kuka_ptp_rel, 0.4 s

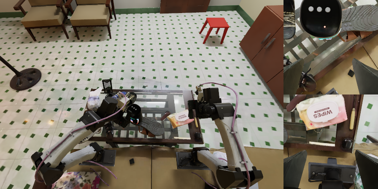R joints 6 61 71 -70 0 0, 211 -290 327, 49 4 -87, 9 -100 0, 87. L joints -38 55 55 -46 4 -6, 194 139 304, 51 -49 -71, -60 -79 12, 87. Camera -134 7 1047, 55 3 -83, 4 -100 -2

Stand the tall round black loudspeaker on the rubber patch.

R: GRIP(87.0)
L: PTP_REL {A1 -0.14, A2 0.09, A3 0.07, A4 0.05, A5 -0.11, A6 -0.11}
L: GRIP(87.0)
